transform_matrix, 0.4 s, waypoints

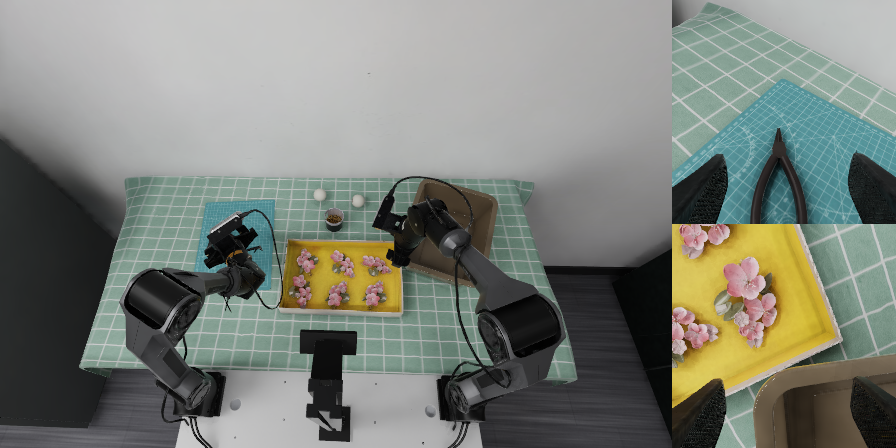R 324 -167 137, 21 8 -97, 90 -39 16, 69. L 368 291 106, 75 50 -44, 60 -79 13, 68. Camera -91 -25 926, 52 2 -86, 2 -100 -1
right matrix: 0.369 0.905 0.211 0.324 0.916 -0.393 0.084 -0.167 0.159 0.162 -0.974 0.137; gripper: 0.069
left matrix: 0.281 0.601 0.748 0.368 0.359 -0.789 0.499 0.291 0.890 0.129 -0.437 0.106; gripper: 0.068

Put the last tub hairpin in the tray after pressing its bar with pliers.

right matrix: 0.372 0.909 0.188 0.311 0.915 -0.393 0.087 -0.196 0.153 0.139 -0.978 0.153; gripper: 0.070
left matrix: 0.288 0.601 0.745 0.366 0.369 -0.788 0.493 0.290 0.884 0.133 -0.449 0.104
